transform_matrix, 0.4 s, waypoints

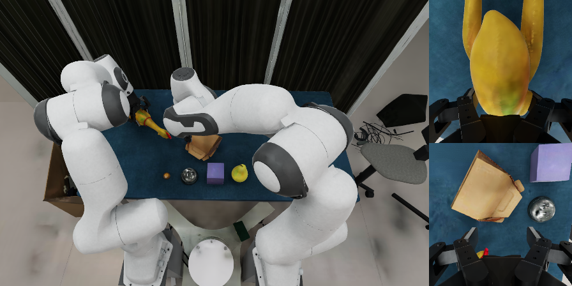R 416 115 193, 1 3 -100, -100 -3 -1, 68. L 553 366 79, -20 -32 -93, 82 -57 2, 56. Camera -161 -26 1090, 51 4 -86, 6 -100 -1
right matrix: 0.027 -1.000 0.007 0.416 -0.999 -0.027 0.029 0.115 -0.029 -0.008 -1.000 0.193; gripper: 0.068
left matrix: 0.529 0.825 -0.200 0.553 0.759 -0.565 -0.322 0.366 -0.379 0.019 -0.925 0.079; gripper: 0.056

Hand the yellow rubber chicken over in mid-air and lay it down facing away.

right matrix: 0.032 -0.999 0.000 0.500 -0.990 -0.032 0.136 0.151 -0.136 -0.004 -0.991 0.234
left matrix: 0.031 1.000 -0.002 0.502 0.925 -0.030 -0.379 0.273 -0.379 0.010 -0.925 0.161; gripper: 0.017
